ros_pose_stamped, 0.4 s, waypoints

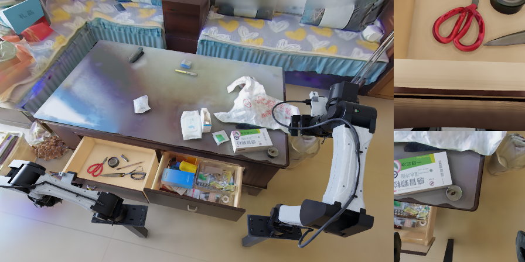R 269 -351 629, 47 0 -88, 3 -100 2, 98. L 167 649 112, 65 -6 -76, -8 -100 2, 30. Camera -177 10 1217, 57 2 -82, 7 -100 3
right_pose: {position: {x: 0.2690, y: -0.3510, z: 0.6295}, orientation: {x: 0.970, y: 0.015, z: 0.242, w: 0.006}}
right_gripper: {position: 0.0982}
left_pose: {position: {x: 0.1666, y: 0.6489, z: 0.1115}, orientation: {x: 0.938, y: -0.034, z: 0.345, w: 0.022}}
left_gripper: {position: 0.0301}

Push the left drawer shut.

right_pose: {position: {x: 0.2689, y: -0.3509, z: 0.6296}, orientation: {x: 0.970, y: 0.015, z: 0.242, w: 0.006}}
left_pose: {position: {x: 0.3023, y: 0.6376, z: 0.1369}, orientation: {x: 0.853, y: -0.034, z: 0.520, w: 0.027}}
left_gripper: {position: 0.0303}
